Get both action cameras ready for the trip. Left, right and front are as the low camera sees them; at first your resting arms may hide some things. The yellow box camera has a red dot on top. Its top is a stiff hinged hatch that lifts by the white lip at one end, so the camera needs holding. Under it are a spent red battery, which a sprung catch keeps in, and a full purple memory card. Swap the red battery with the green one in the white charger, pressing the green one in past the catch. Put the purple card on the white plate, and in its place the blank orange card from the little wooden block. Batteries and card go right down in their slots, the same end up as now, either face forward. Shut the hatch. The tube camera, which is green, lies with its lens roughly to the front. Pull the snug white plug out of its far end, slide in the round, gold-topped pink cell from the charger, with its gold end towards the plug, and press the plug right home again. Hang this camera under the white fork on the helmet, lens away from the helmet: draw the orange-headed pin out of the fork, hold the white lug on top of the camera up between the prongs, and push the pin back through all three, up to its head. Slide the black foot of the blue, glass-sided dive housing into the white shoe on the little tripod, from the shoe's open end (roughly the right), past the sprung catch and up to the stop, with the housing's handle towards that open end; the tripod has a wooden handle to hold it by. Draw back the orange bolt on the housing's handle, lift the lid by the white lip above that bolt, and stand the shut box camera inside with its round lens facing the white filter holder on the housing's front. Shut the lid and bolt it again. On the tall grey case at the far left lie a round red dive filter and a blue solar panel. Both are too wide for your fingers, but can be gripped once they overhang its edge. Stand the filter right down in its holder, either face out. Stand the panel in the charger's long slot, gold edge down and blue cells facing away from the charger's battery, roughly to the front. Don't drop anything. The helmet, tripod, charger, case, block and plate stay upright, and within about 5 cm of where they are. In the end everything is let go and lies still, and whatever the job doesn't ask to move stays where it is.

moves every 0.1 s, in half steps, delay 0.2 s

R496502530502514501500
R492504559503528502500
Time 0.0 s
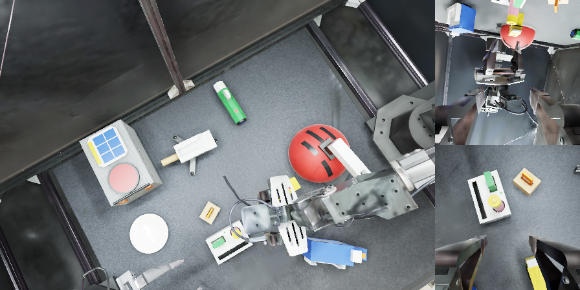C580 R528660238458589483519489402054 L493638216581524554442516580053

R491500558503526502500
R488494563502526504500
R486494569502532504500
R489492552502524504500
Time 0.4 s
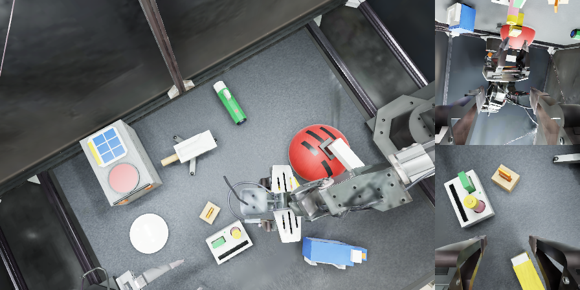C580 R527663246458590490504491400054 L493638216581524554442516580053

R489492557502526504494
R488494565504532505494
R490492550502524504500
R489500557504524500500
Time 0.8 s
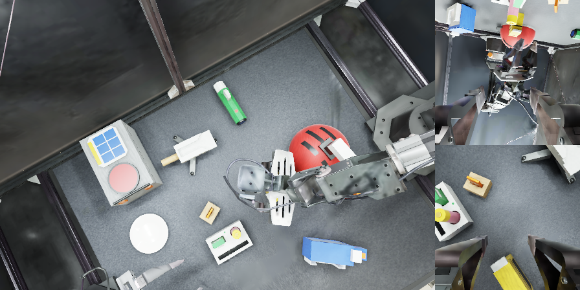C580 R525664255456590498489493401051 L493638216581524554442515580053

R491510565505528499500
R492510556505524499500
R485506559506528501500
R481500566505532503500
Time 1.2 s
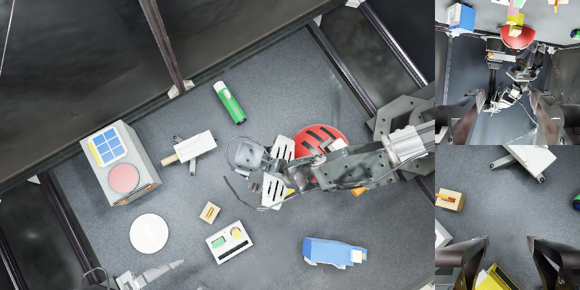C580 R523665266457590509470495405048 L493638216581524554442515580053

R477500580505538503500
R476502586505540503500
R482498557505526503500
R485500556505526503500
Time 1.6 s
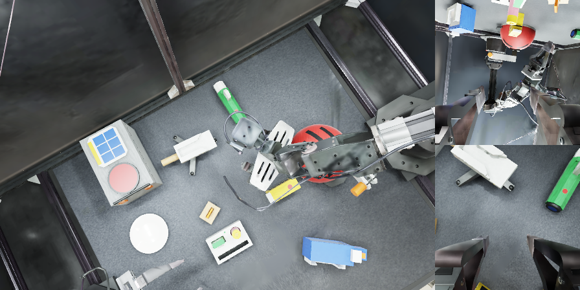C580 R521667279460589520450497413048 L493638216581524554442515580053

R482500564505532503500
R485498552503524502500
R486500562504526500500
R483500562505530503500
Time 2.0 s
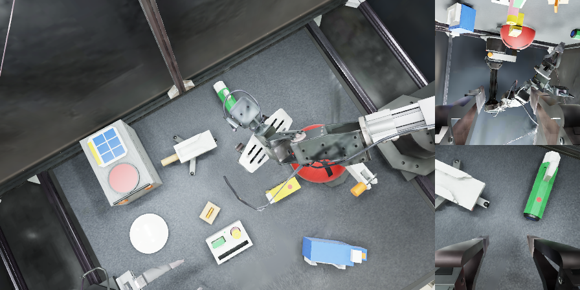C580 R519668289464589529435498424048 L493638216581524554442515580053

R486500550505524503500
R486498550505522503500
R485500544503520502500
R486500543503520502500
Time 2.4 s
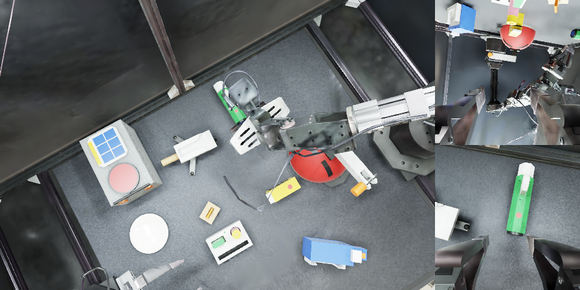C580 R518670299469588536424499435048 L493638216581524554442515580053

R488500542503518502500
R491496527503512502500
R492500516502508501500
R492504509
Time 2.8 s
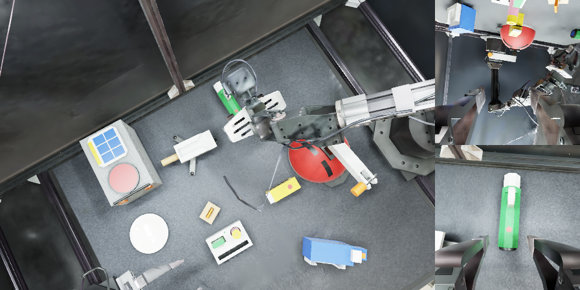C580 R517671306473588540417500444048 L493638216581524554442515580053

R492506509501504503500
R491508511502504504500
R493508512502504504500
R494510510502504501500
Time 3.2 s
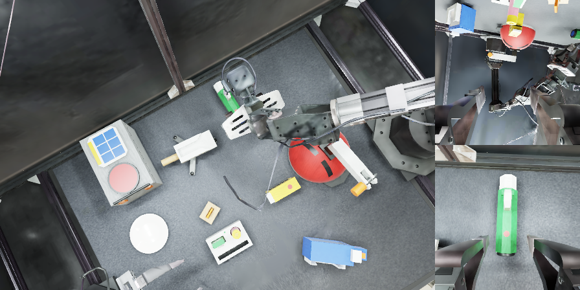C580 R517673307475588541415500447048 L493638216581524554442515580053

R496506507
R494498506
R492492505
R495492504
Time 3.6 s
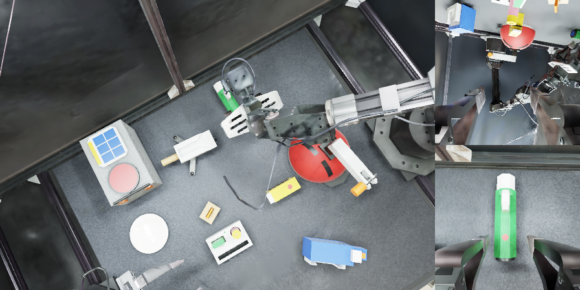C580 R517676308476587542414501449048 L493638216581524554442515580053

R496494502
R497496501
R496496502
hold
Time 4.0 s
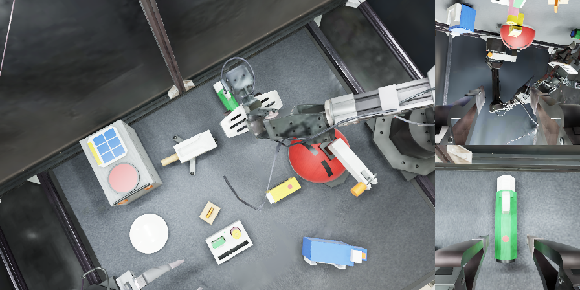C580 R516675309475587542414501449048 L493638216581524554442515580053

hold
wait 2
R502510497
R502520492
R503526490
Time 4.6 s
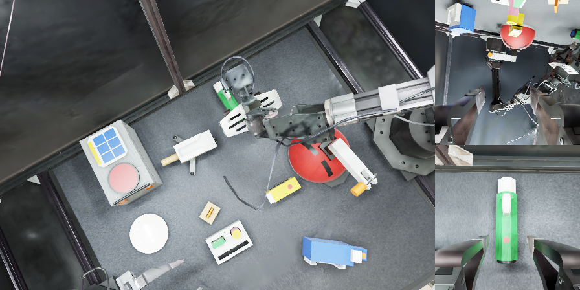C580 R516675309475587543414500449048 L493638216581524554442515580053

R507526488501496498500
R506524490
R505526491
R506526494499498497500
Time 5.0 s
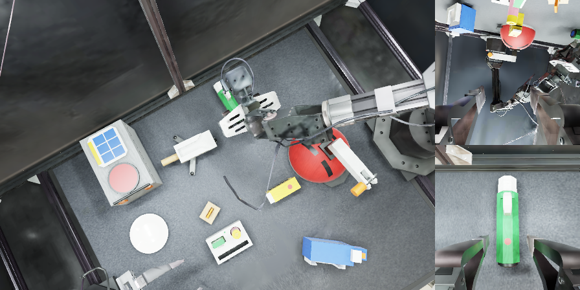C580 R515677309474587543414499450048 L493638216581524554442515580053

R507528497
R505520496
R508516498
R508510495
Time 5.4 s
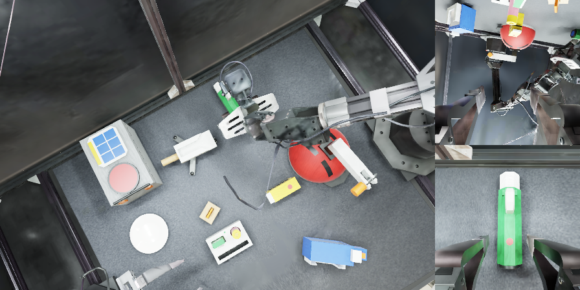C580 R515679309474587543414499449048 L493638216581524554442515580053

R508510495
R509510496
R507508497
R503504499
hold
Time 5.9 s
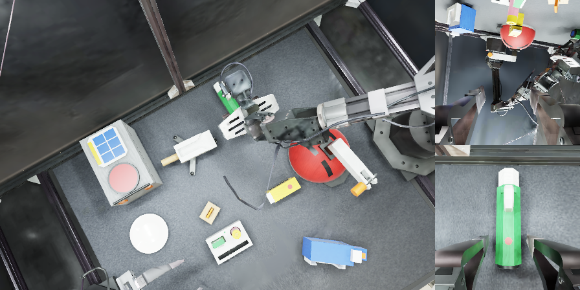C580 R515681309474587543414499449048 L493638216581524554442515580053

hold
hold
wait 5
R500500500500500500460
R500500500500500500460
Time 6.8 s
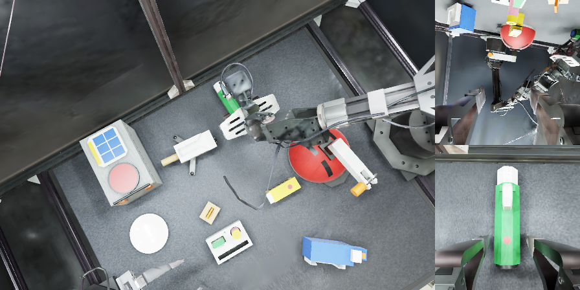C580 R516681309475587543414500449048 L493638216581524554442515580053

R499470502501498503466 L505498519500496507500
R502440504500496504469 L508496540500492512500
R502414508499494506469 L512488554501488514500
R506410506499480509469 L517484569502486520500
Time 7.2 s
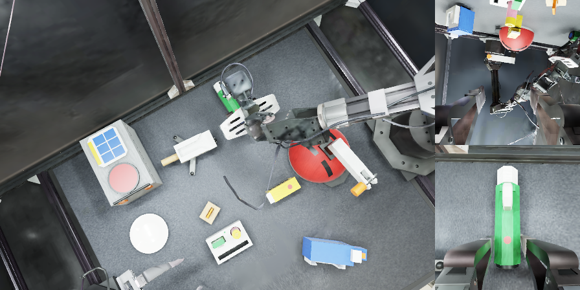C580 R516680309475587542414500448031 L493639217579526555440515579053

R515422507500468507490 L523482577500486523500
R511448509500478507490 L517484557499490513500
R510456511500478507490 L517484557497490512492
R514456508500470507490 L518482570498490515492
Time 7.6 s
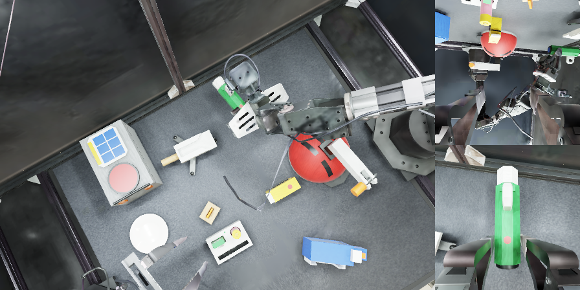C580 R518669308467586538423499437031 L494638228571536561433506574053

R509462508499476506490 L516482559500492512500
R511462509498476508490 L516482562497494512500
R516462508499470506490 L520478571497494512500
R510464506500476507490 L516478559499496509500
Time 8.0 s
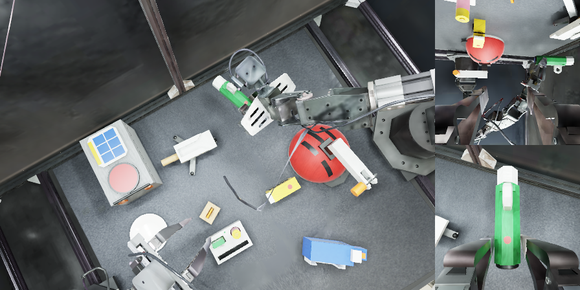C580 R520664308460586533435498424031 L496638238564544563429501571046

R510464506499476509490 L516478562499498506500
R514464504499470506490 L523476570498500508500
R510466506499478506490 L517476560
R511466509498478508490 L516474562497502501500
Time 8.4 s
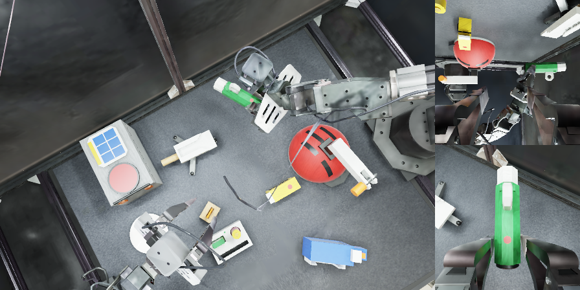C580 R523659308453585525450498413031 L499637248558551563427497569046

R514466504498470508490 L520472571497504498500
R510468506498478508490 L516472559496500495500
R510466506498478508490 L519470561495500492500
R514464504498470508490 L524468568499506495500
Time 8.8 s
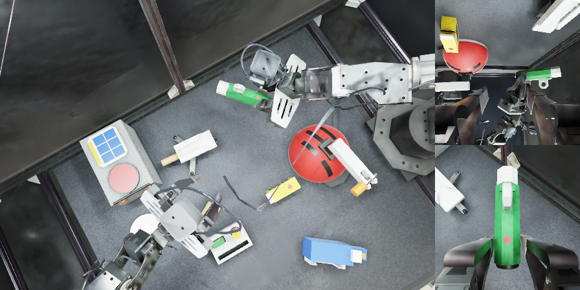C580 R526655308449584517466499406031 L501637258556556561430494571046

R509470505496480507490 L519472554500506496500
R512472507496480507490 L518470555501506494500
R515470502497470505490 L526470561504510493500
R516460505498464508490 L530470570504510493500
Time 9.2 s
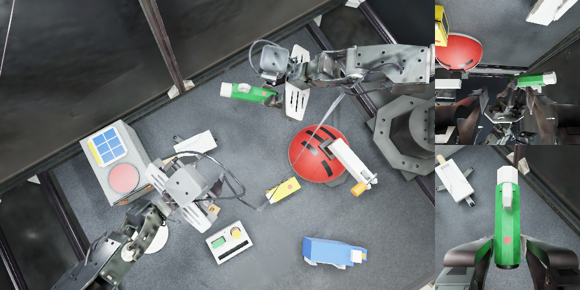C580 R529651308444583507485498401031 L503636269558558558431498572046

R512454507497464510490 L530470570502508492500
R511456505497464510490 L533470562504508493500
R511458505497464510490 L536472557504506493500
R511466505495464509490 L543474545506506494500
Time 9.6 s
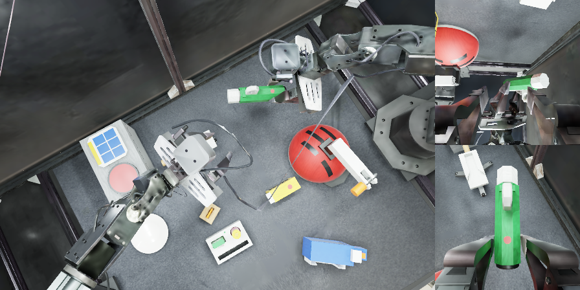C580 R533647308443582494511500401031 L507637280562557554435499576046

R511474505496464507490 L546474533506506494500
R504482505495478504490 L538472518508506495500
R501480503495480504490 L536470515508504495500
R501482503497478505490 L537470513507504497500
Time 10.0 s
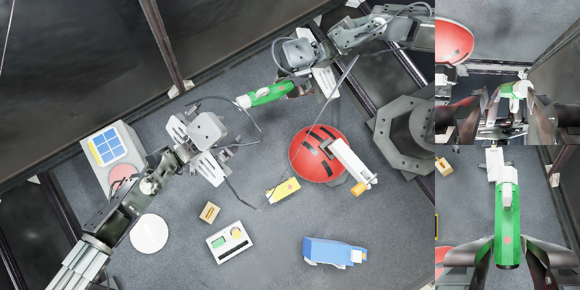C580 R537644308445581480535500406031 L512638288563557552436500577046

R503482507497480505490 L535470512507502497500
R499484506495486504490 L529468510508502495500
R500488504495488504490 L525466508508502495500
R499488502498486503490 L524466510506502494500
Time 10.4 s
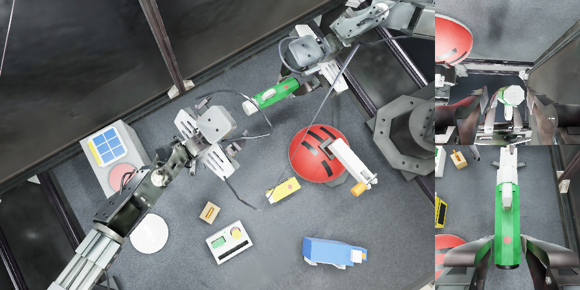C580 R540642308448581472548500412031 L516639290563557552437500577046

R502488501498484503490 L523466509506502494500
R503490499496484502490 L525466508505502496500
R502490501496484502490 L525466508505502496500
R497490501496492502490 L521464504508502495500
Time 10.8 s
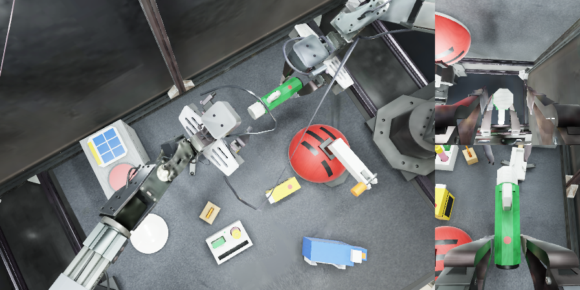C580 R542642307451581467557500418031 L518640293563557552436500577046

R492490505 L517464499508504495500
R491492506 L515460498508502495500
R490492505 L513460498508502495500
R490490505 L513460498508502495500
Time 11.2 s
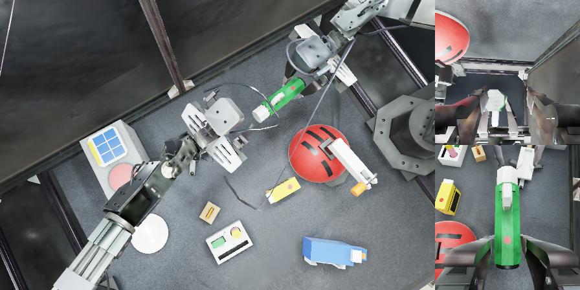C580 R543641307454581464561500421031 L519641294563557552436500577046

R490490505 L515460495508504495500
R492492505 L512466496507502497500
R496498502 L507470497
L503480499
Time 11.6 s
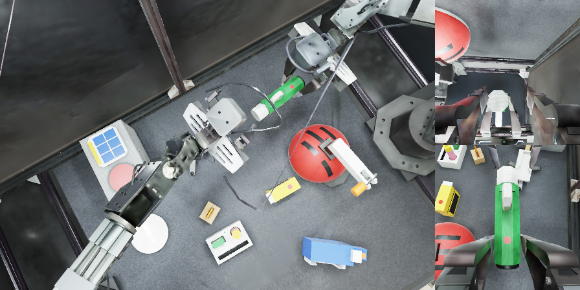C580 R542640307453580463561500421031 L520639294564556552437500577046

L499486502
L499494502
hold
hold
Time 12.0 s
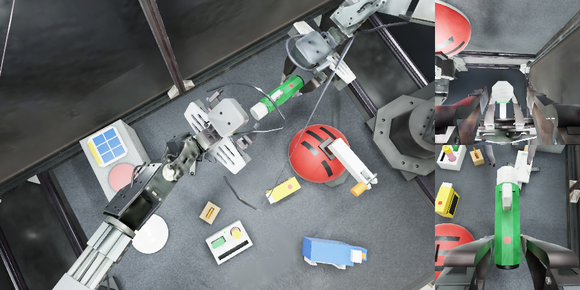C580 R542640307452580463561500420031 L521636293565554553437499578046

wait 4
L510502506500502500500
L518502509501502498500
L523510509
L518520504
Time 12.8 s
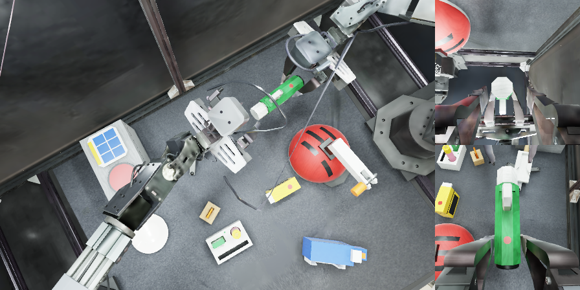C580 R542640307452580463561500420031 L521634294565553554437498578046

L520520503500502500500
L517522506
L519520507502502501500
L520520505
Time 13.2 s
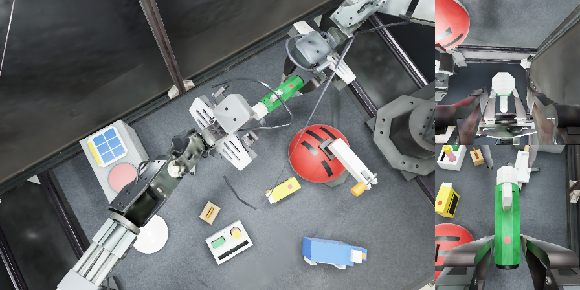C580 R542640307452580463561500420031 L524634295566552554437498578046

L520520505
L518520501
L512518500
L504518500
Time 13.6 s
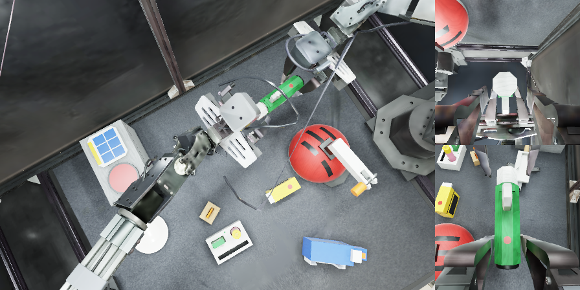C580 R542640307452580463561500420031 L527634297566551555438497578046

L504516500
L503518499
L503518499
L504516498
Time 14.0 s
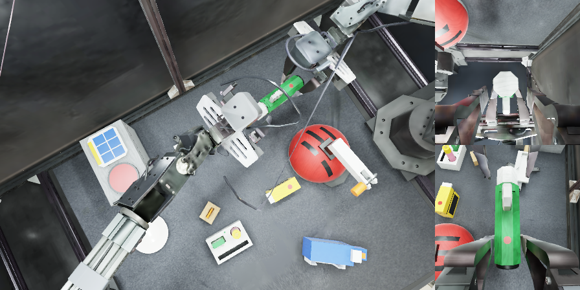C580 R542640307452580463561500420031 L527635297566551555438497578046

L504508498
L504506498
hold
hold
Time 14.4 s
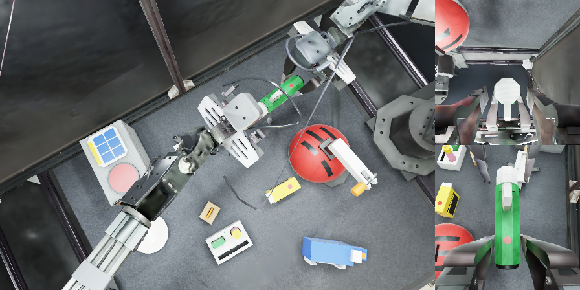C580 R542640307452580463561500420031 L527637297566552554438497579046

hold
L492500505500500500460
L488500509500500500460
L473498495500500500469
L458496481500498500475
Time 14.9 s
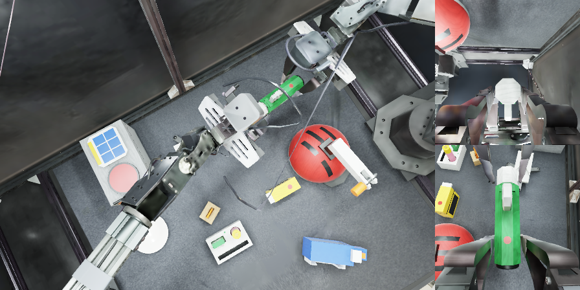C580 R542640307452580463561500420031 L528637297566552554438498579032

L447494472500498500475
R500500507 L439494472499496502475
L443502475
L450512470
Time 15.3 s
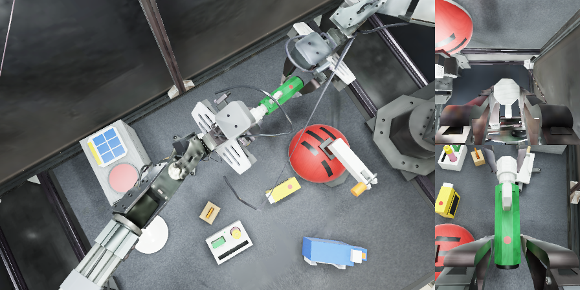C580 R542640307452580463561500421031 L523636293567552553439497579026

L464542478
L477564488
L484580492495496497490
L487574494490496497490
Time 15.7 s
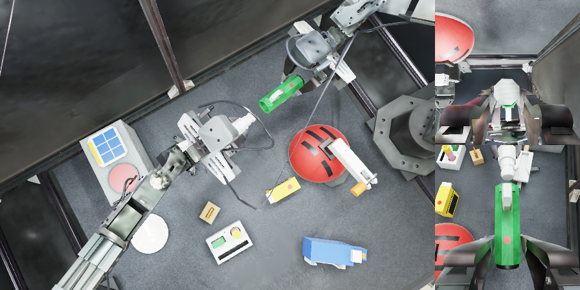C580 R542640308452580463561500420031 L517640289567552554440495580026

L509568501493496493490
L533564508498500492490
L545566506499502490490
L556558508500502488490
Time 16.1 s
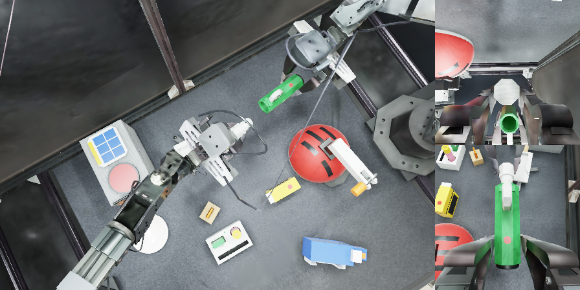C580 R542640308452580463560500420031 L517651289567551554439495579026

L561554511501502487490
L557550514501502487490
L553548513500502488490
L547542512502502489490
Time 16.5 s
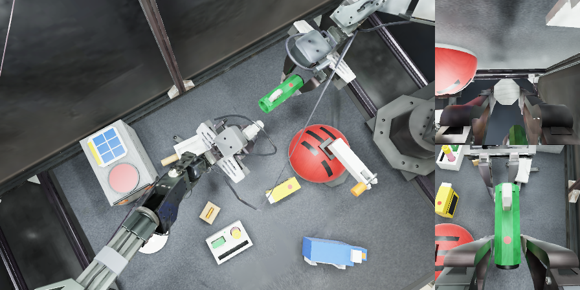C580 R541640308452580463560500420031 L526663291570548553441497580026

L538534511502502492490
L533526508502502492490
L520510505501502494490
L514508504
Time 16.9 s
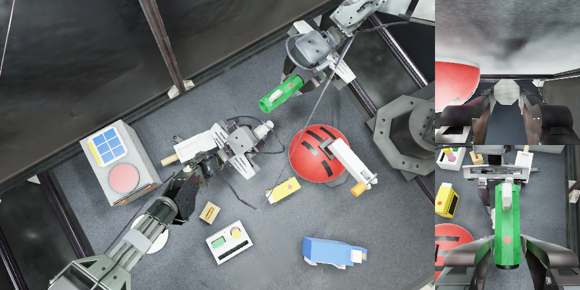C580 R541640307452580463561500420031 L533671293572545553441499581026

L511510502
L509512501
L509508501
L509508501
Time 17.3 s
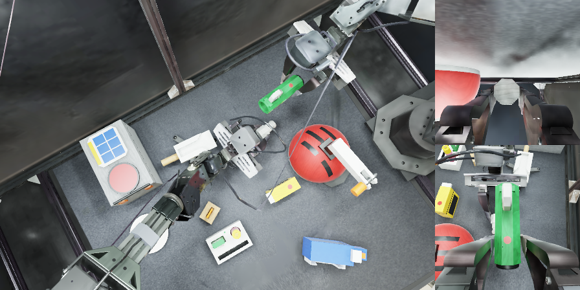C580 R541640307452580463561500420031 L535675294573544553441500581026

L510510499
L509508501
L508502498
L505498499
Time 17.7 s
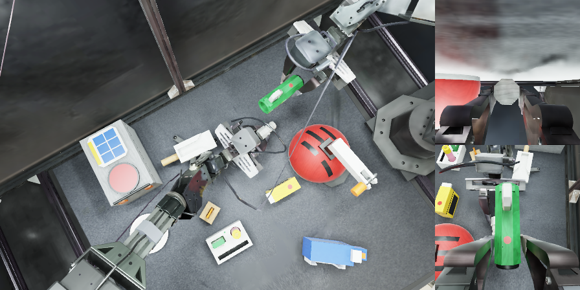C580 R541640307452580463561500420031 L536678294573544553441500581026

L505494499
L504490500
L503490499
L505490499
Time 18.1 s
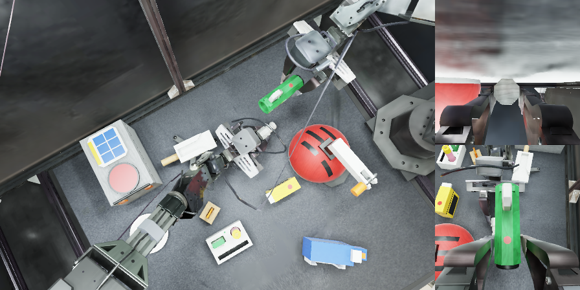C580 R541640307452580463561500420031 L536679294573544553441500581026

L504492498
L501494498
L502494501
hold
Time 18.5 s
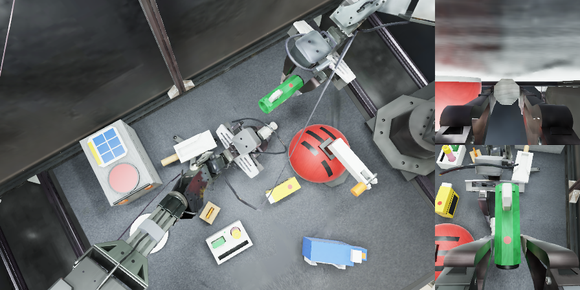C580 R541640307452580463561500420031 L537679294573543553442500581026

hold
L498504499501500498490
L498508499
L496516500500502500490
L492524498
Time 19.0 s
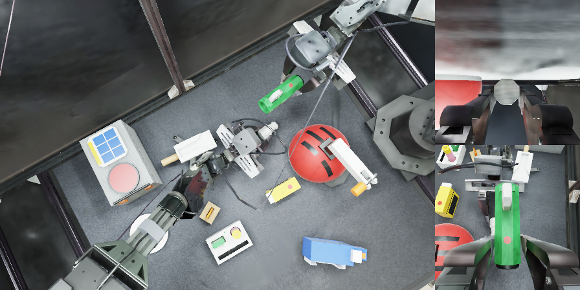C580 R541640307452580463561500420031 L537678294574542553442500582026

L491522499
L493518500
L492514502
L492512502
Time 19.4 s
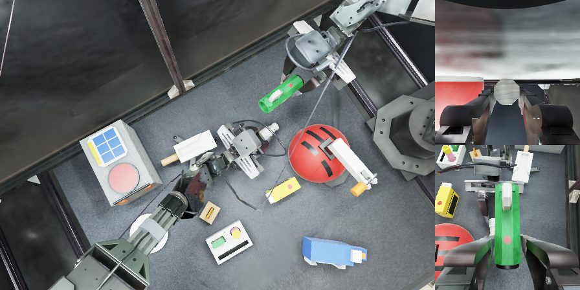C580 R541640307452580463561500420031 L538679293575541552443499582026

L492512502
L492512502
L493510500
L495508501
L495506501
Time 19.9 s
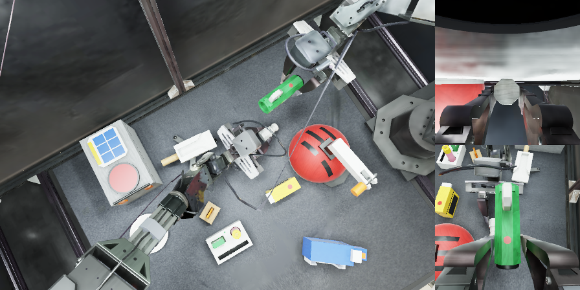C580 R541640307452580463561500420031 L538680293575542552444499583026

L495504501
L497504501
L497504501
L498504499
hold
L498504499
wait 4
L498504499
hold
hold
L498502499498500499517
L497502501500500500517
L486472492500500500514
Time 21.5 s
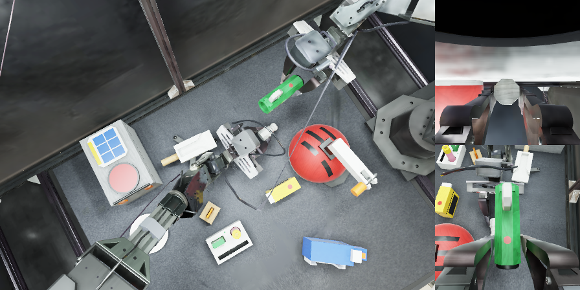C580 R541640307452580463561500420031 L537680293575542552443500582027

L481436481
L480408467496506495500
L480402455488512493500
L482426442479518492500
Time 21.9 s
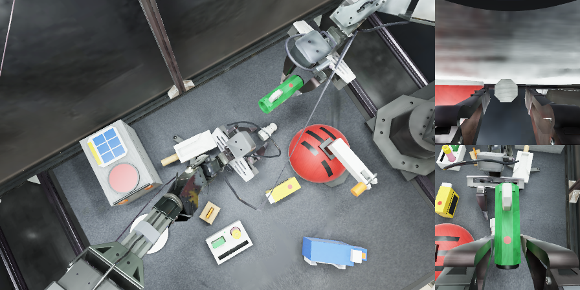C580 R541640307452580463561500420031 L534680291574544551443501582042

L483448431476522493500
L485466425472524497500
L487470424469526500500
L487472424471526506500
